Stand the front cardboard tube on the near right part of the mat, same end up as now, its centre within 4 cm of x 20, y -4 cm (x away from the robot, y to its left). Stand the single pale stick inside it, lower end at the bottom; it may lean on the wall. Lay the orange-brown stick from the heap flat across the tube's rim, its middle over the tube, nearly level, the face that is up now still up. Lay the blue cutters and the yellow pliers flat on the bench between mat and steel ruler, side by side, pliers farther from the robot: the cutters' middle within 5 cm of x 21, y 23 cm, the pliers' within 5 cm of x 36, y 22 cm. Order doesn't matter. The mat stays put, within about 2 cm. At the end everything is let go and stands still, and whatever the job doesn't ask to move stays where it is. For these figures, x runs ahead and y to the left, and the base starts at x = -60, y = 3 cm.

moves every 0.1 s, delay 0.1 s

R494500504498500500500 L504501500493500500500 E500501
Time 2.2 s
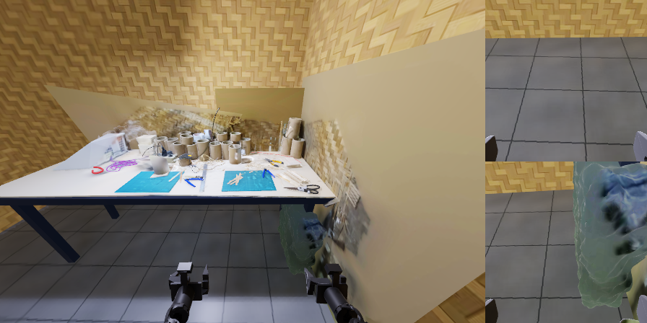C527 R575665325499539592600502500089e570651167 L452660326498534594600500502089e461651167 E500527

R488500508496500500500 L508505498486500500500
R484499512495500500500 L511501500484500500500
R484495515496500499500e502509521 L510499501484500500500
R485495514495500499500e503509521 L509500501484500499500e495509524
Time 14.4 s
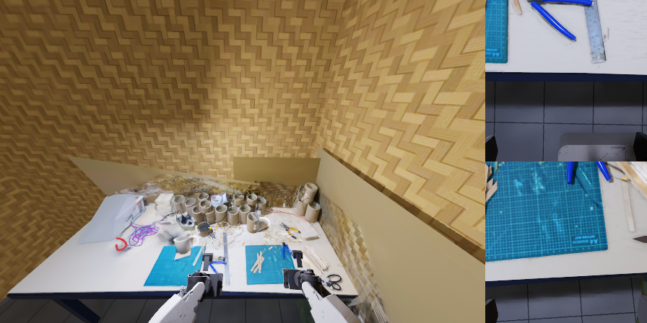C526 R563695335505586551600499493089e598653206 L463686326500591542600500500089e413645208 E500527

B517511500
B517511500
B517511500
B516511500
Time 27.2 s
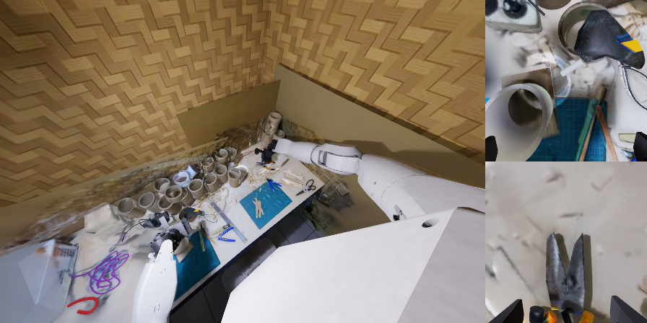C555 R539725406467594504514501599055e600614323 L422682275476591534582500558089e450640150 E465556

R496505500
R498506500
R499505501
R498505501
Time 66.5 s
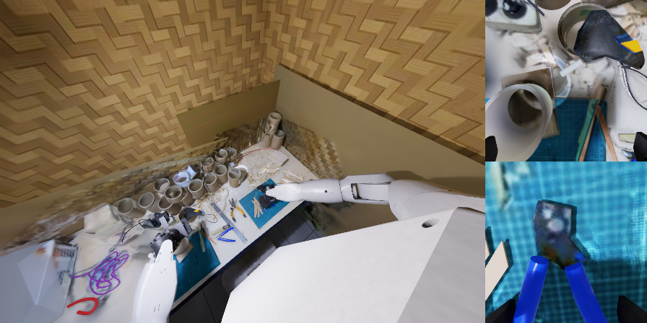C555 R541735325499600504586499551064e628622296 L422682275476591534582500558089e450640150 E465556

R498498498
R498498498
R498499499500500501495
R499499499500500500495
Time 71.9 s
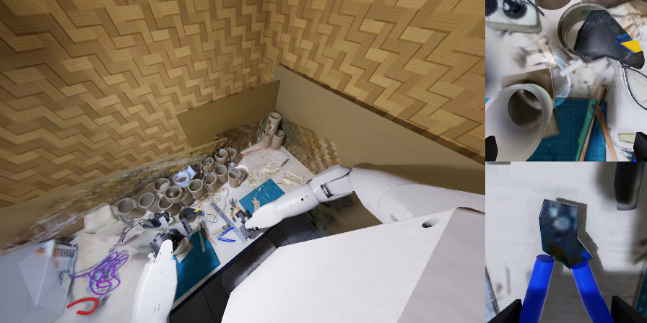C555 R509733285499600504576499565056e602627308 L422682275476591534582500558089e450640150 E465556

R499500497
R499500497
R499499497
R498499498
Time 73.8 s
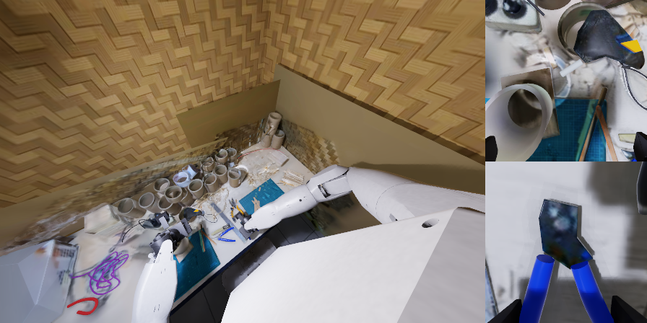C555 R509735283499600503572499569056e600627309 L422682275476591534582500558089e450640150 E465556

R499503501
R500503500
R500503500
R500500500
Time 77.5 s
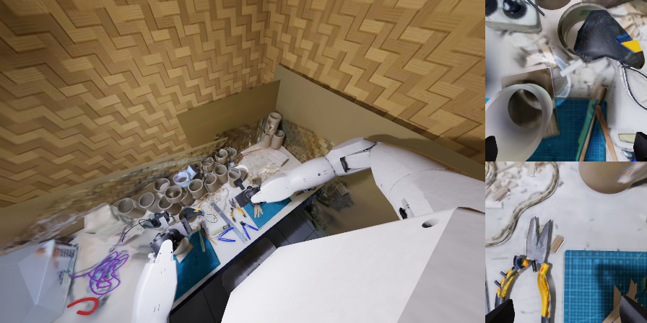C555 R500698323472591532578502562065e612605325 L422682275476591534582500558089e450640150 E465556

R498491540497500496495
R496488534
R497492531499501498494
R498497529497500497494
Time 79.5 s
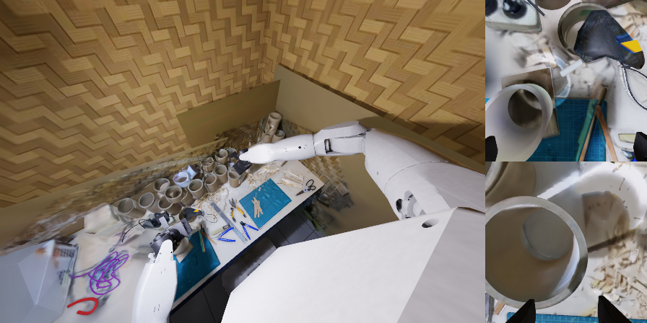C555 R496695366484597518577501564040e600596336 L422682275476591534582500558089e450640150 E465556

R499497505
R498496502
R499497500
R500498500
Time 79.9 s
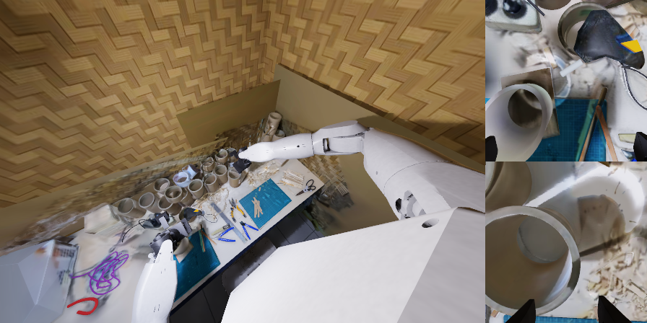C555 R496695368485597517577501564040e599596336 L422682275476591534582500558089e450640150 E465556

R500498500
R500498499
R499498500
R499498500
hold
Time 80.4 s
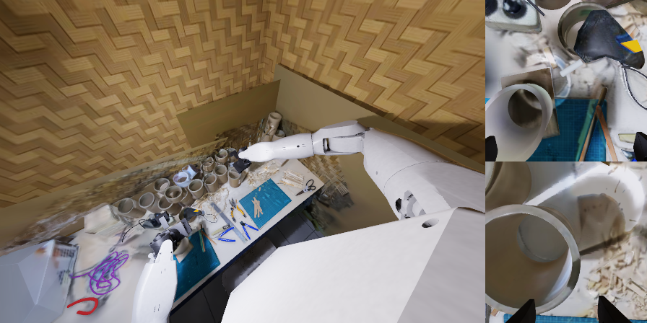C555 R496695368486598517577501564040e599596336 L422682275476591534582500558089e450640150 E465556

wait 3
R499510507502500502500
R498519512503500503500
R500519511503500501500
R503521503
R501519500
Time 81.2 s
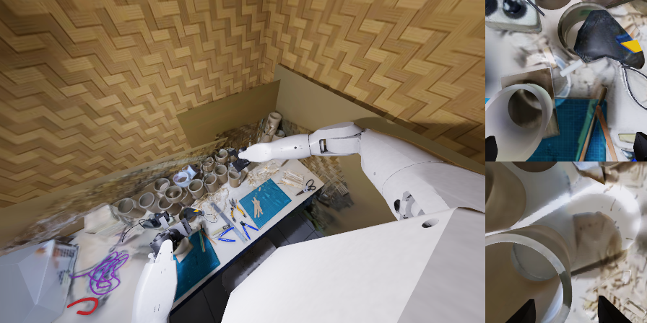C555 R495699373483596520577500564040e597597336 L422682275476591534582500558089e450640150 E465556

R499516500
R499514500
R501512500
R501511500
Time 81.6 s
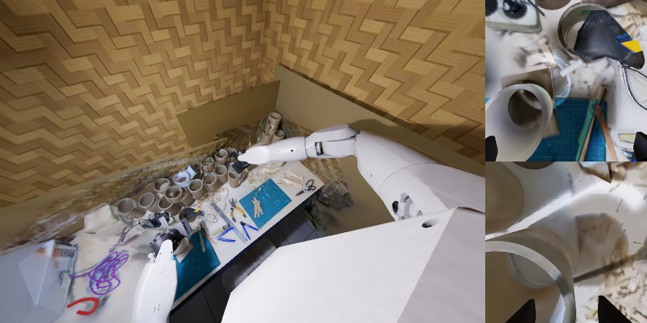C555 R494704373483597520577501564040e594599335 L422682275476591534582500558089e450640150 E465556

R501510499
R502510500
R501510500
R502508500
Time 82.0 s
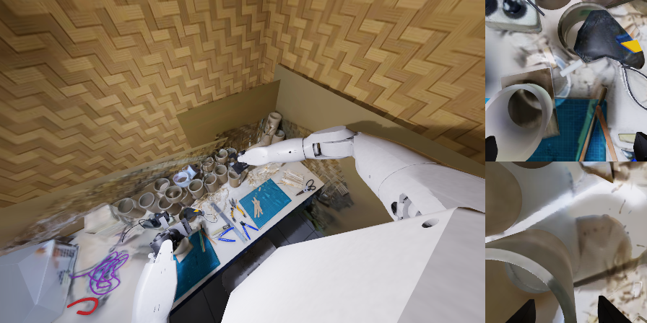C555 R493707373483597520577501564040e593601335 L422682275476591534582500558089e450640150 E465556

R502505499500500500460e501505496
R502503499500500500460e502505496
R503504498500500500476
R504504498500500499492
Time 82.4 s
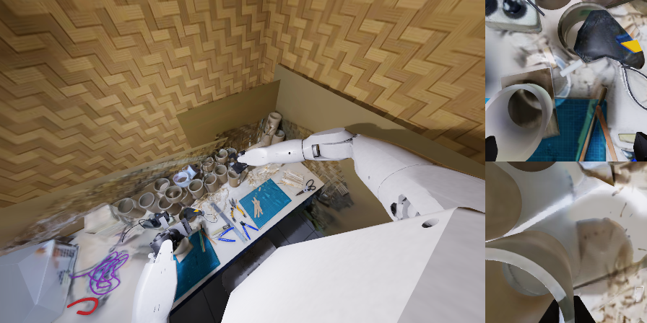C555 R493708374482596520577501564009e593602334 L422682275476591534582500558089e450640150 E465556

R504504498499500499492
R503503498499500500492
R503503498
R503503498
R503503498
R503503498
R503503498
R503503498
R502503498
R503503498
R508489495
R513476492
R523476489
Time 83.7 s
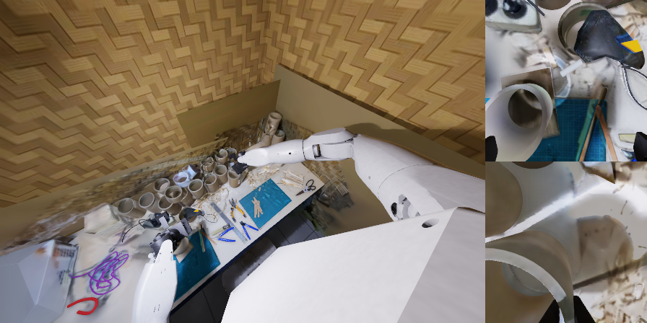C555 R494707371483597519576501564009e595601334 L422682275476591534582500558089e450640150 E465556

R532481494
R530487496
R531491494
R531495489
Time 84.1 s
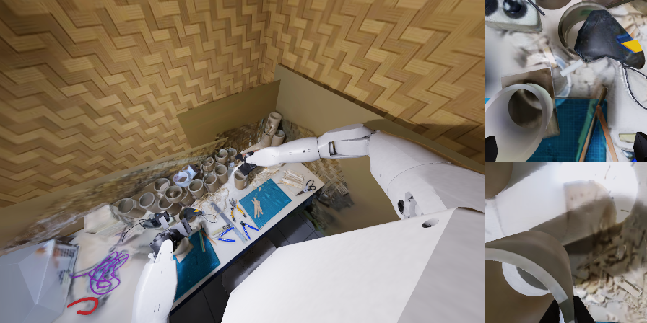C555 R506701367483597519577500564009e607597333 L422682275476591534582500558089e450640150 E465556

R530496487
R531496487
R534495489e532492488
R533494490e531491487
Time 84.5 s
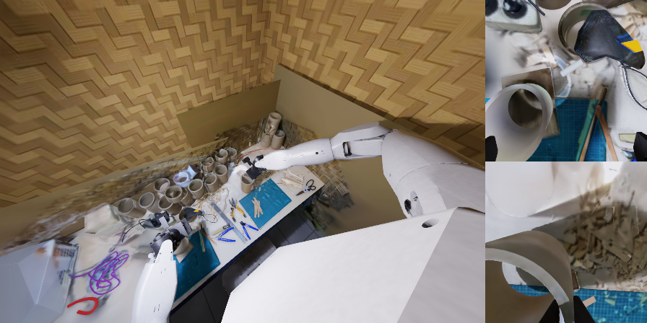C555 R517702360483597518576501564009e617593331 L422682275476591534582500558089e450640150 E465556

R534497488
R535499484
R532496488
R532494490
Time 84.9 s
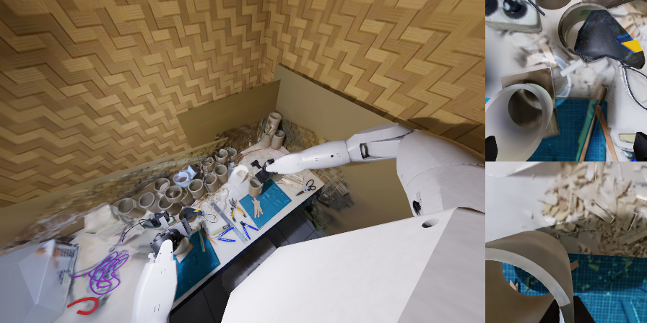C555 R531702353483597518577501564009e629590326 L422682275476591534582500558089e450640150 E465556

R533495489
R532495490
R532495489
R532495488
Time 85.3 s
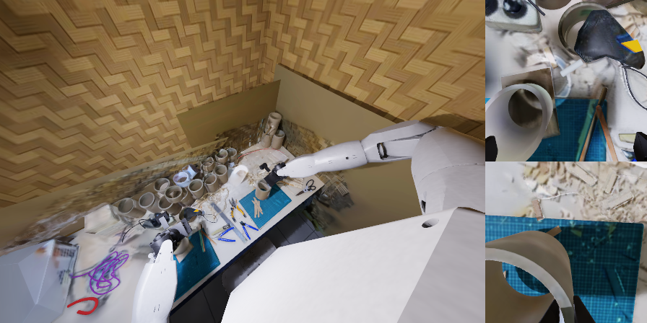C555 R543702348483597519577501564009e638584322 L422682275476591534582500558089e450640150 E465556

R531495488
R532496489
R529496490e520486486
R525496492e517488488
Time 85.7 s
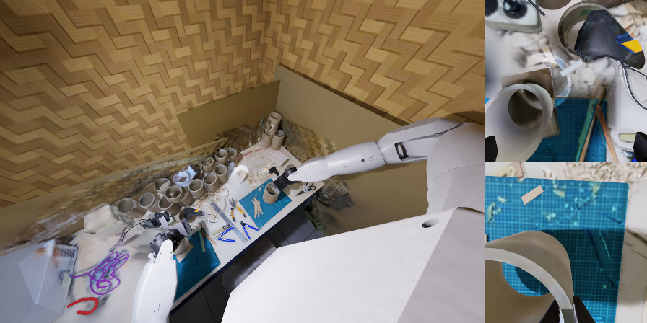C555 R556702342483597518577501564009e645578318 L422682275476591534582500558089e450640150 E465556

R522498491
R517504492
R509506498
R503505502
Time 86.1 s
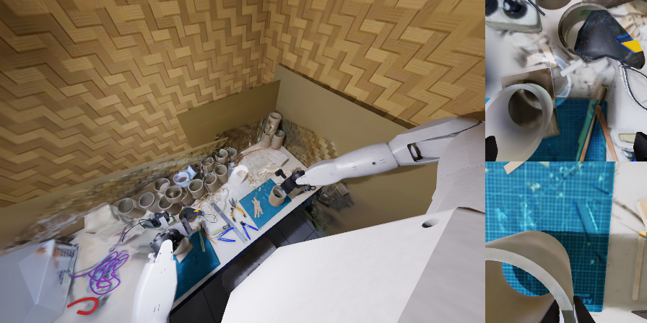C555 R565703338484597518577501564009e650575315 L422682275476591534582500558089e450640150 E465556

R500504502
R499503502
R498501502
R498502502
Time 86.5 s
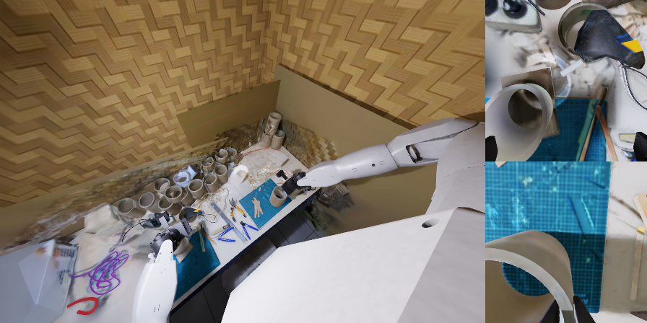C555 R566706338484597519577500564009e650575314 L422682275476591534582500558089e450640150 E465556

R497504503
R495503502
R495500502501500501520
R495500502501500501520
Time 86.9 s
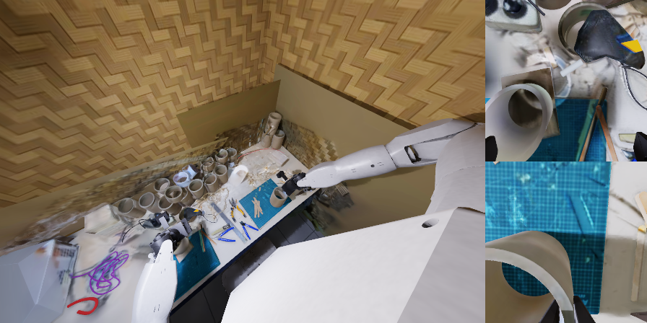C555 R567707338484597519577500564010e650576314 L422682275476591534582500558089e450640150 E465556

R495499502501500501515
R496498502
R497497503
R498498503
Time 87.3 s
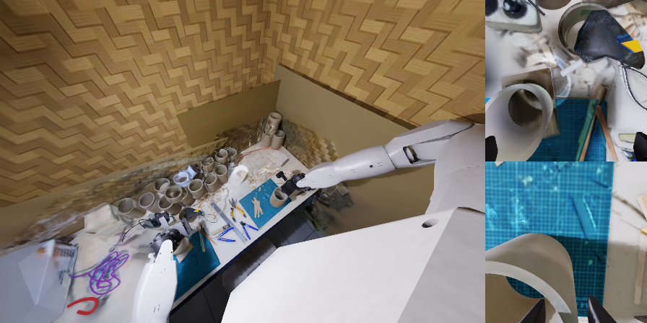C555 R566708338483597519577501564027e649577315 L422682275476591534582500558089e450640150 E465556

R498498502
R499499501
R498499501
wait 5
R504477497
R508456496
R523463502502501504500
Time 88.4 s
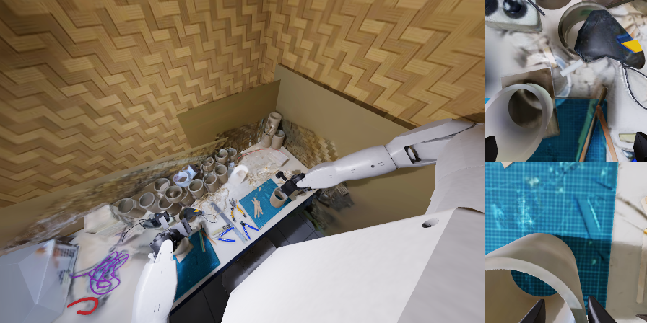C555 R565703335482597519576502565027e651574314 L422682275476591534582500558089e450640150 E465556

R538482514505503506500
R544496514505503505500
R544504506503502506500
R541506508504502507500
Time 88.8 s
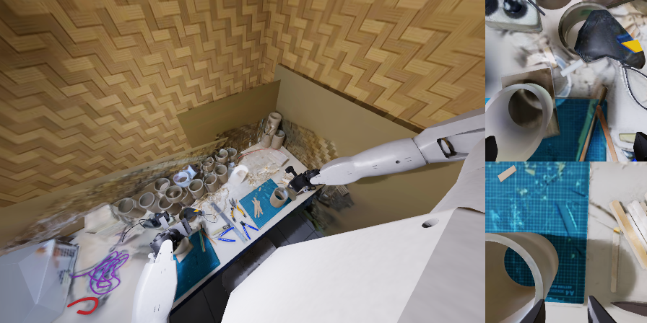C555 R575695340472593524577506563027e658562310 L422682275476591534582500558089e450640150 E465556

R542506511505503507500
R535517508504503507500
R528527506505503507500
R520532503504502507500
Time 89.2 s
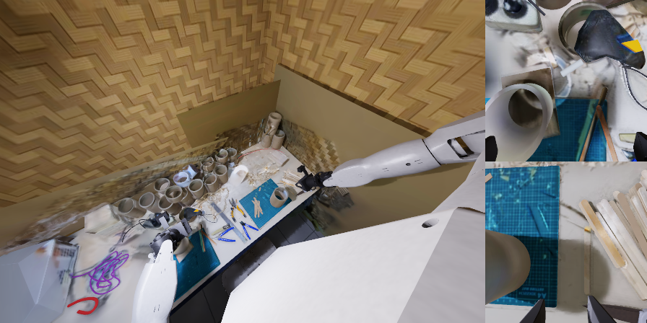C555 R589700345463587532579511561027e660559307 L422682275476591534582500558089e450640150 E465556

R507535497502500507500
R501537497502501506500
R499536497503501506500
R499524496501501504500e495524496
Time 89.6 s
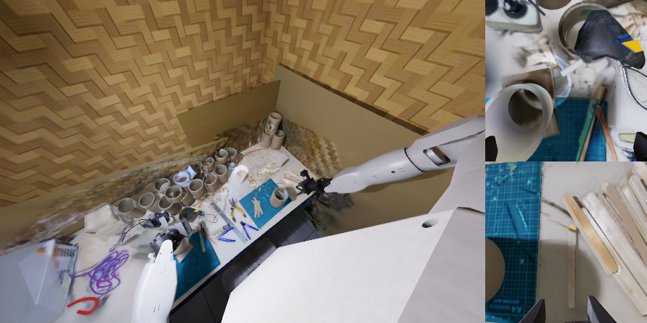C555 R592713346454581538578515561027e657568308 L422682275476591534582500558089e450640150 E465556

R501520495500500502495e497520494
R504519495500501503495
R509524493501501502500
R507522491
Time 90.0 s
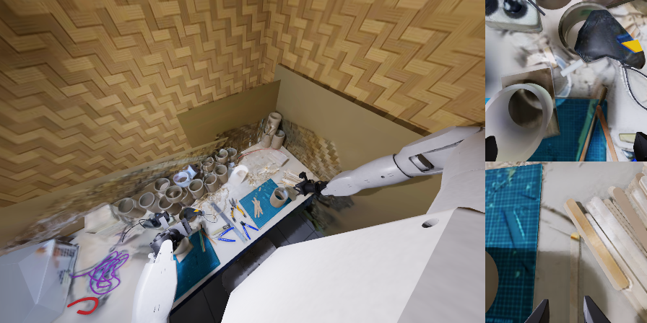C555 R591720347451577540577518561022e655576308 L422682275476591534582500558089e450640150 E465556

R498513493500500502500
R498508499
R501508501501501501500
R502507501
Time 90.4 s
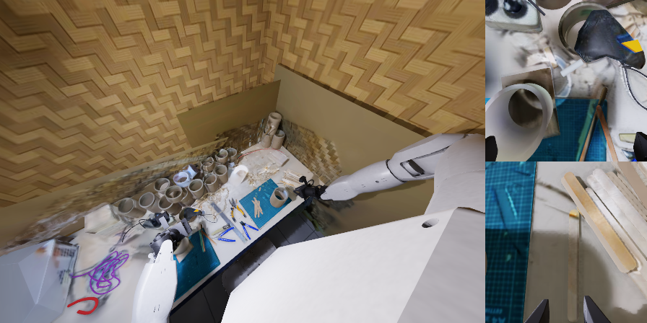C555 R592725344449576540577519561022e653582307 L422682275476591534582500558089e450640150 E465556

R501508499500501502500
R501508498
R502505498
R501501498
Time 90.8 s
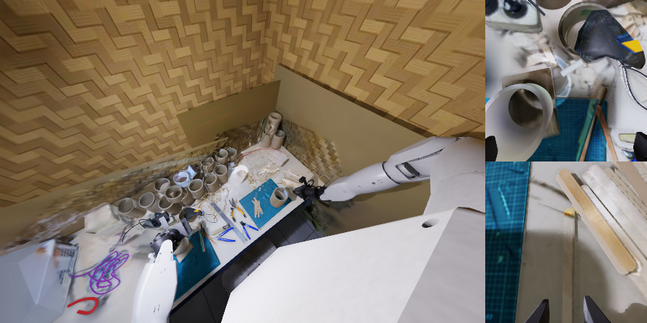C555 R592728345448575541577520561022e652584307 L422682275476591534582500558089e450640150 E465556

hold
R502500500
R502500500
R502499500
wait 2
R500503500
R498505500500501500500
R497505500
R495505498500502500500
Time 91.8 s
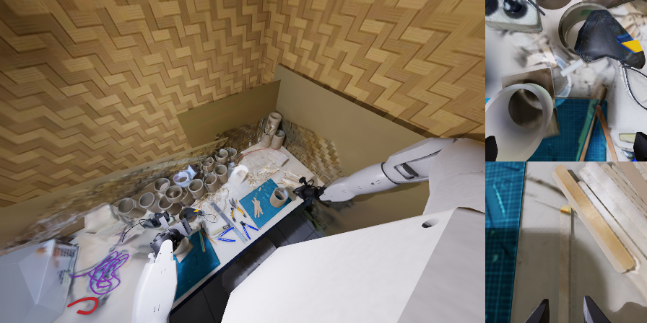C555 R592729345448575541577520560022e652585307 L422682275476591534582500558089e450640150 E465556

R495505500
R496504500
R497505501500501500500
R498506501
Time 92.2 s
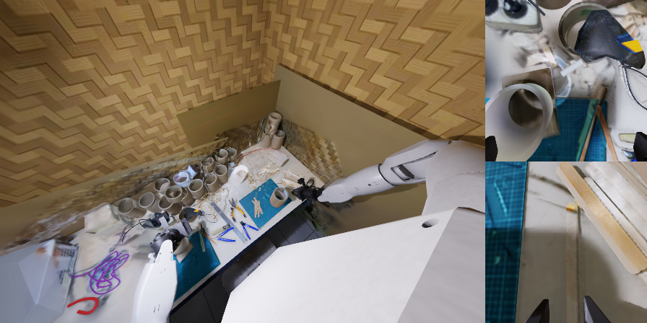C555 R590731344449575542578520559022e651588307 L422682275476591534582500558089e450640150 E465556

R498506500
R498505499
R499504500
R500504500
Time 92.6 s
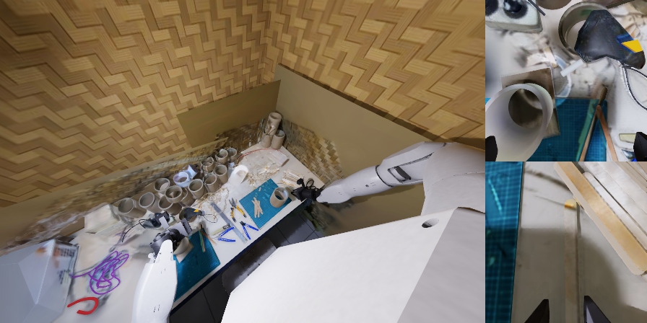C555 R590733344449575542579520558022e650589306 L422682275476591534582500558089e450640150 E465556

R500504500
R499504500
R499504499
R500500500
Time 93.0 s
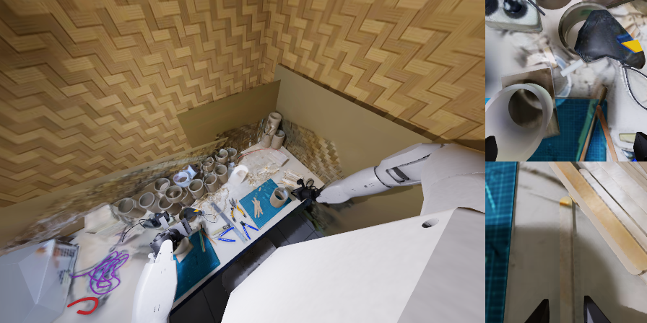C555 R590735345449575543579520558022e649591306 L422682275476591534582500558089e450640150 E465556

R500500500
R500499500
R500498500
R501499500
R500500500500500500493
R500501499500500500493
R501501500500500500492
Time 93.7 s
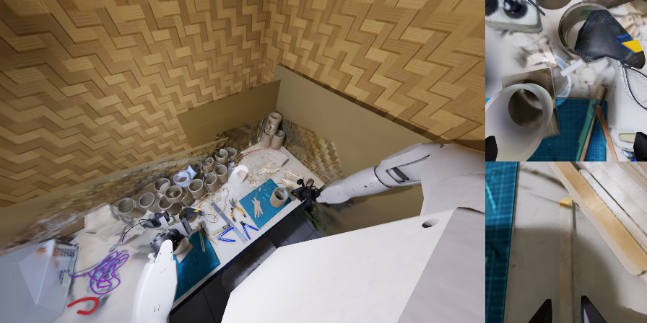C555 R590735345449575543579520558017e649591306 L422682275476591534582500558089e450640150 E465556

R501501500
R500501500500500499495
hold
hold
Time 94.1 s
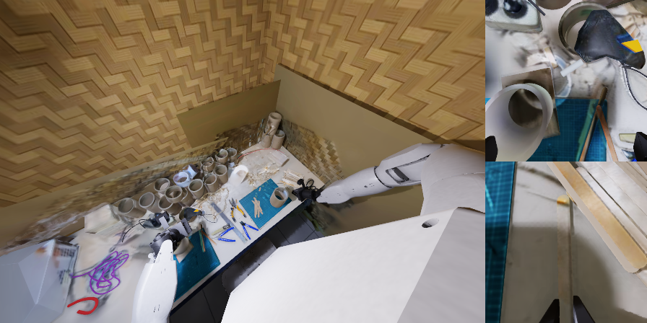C555 R591735345449575543579520558009e649591306 L422682275476591534582500558089e450640150 E465556

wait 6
R501498498
R502496496
R503494496
R504492496
R506494498
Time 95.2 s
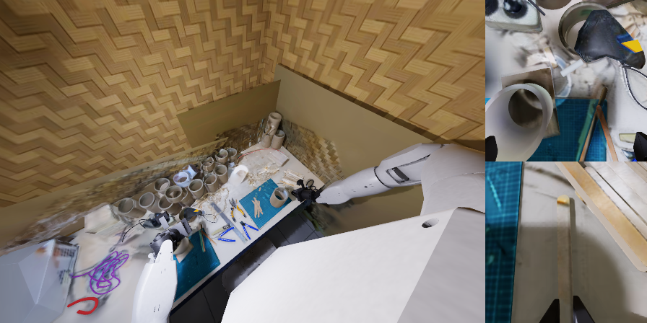C555 R589734343449575543579521558009e649591306 L422682275476591534582500558089e450640150 E465556

R507496500
R505498500
R504498500
R503498500
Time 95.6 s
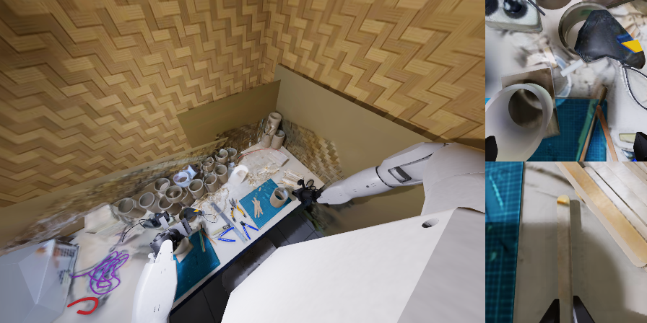C555 R590733343449575543579520558009e650590306 L422682275476591534582500558089e450640150 E465556

R504498500
R503498500
R502499500
hold
hold
